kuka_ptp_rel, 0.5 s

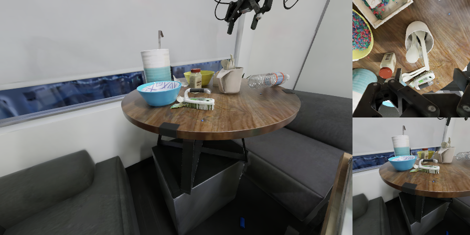R joints 14 -15 -19 -110 10 96 -91, 482 -6 225, 1 26 -97, -100 5 0, 88. Camera 184 489 168, 74 -47 -47, -57 -82 -7

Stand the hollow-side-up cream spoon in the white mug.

END
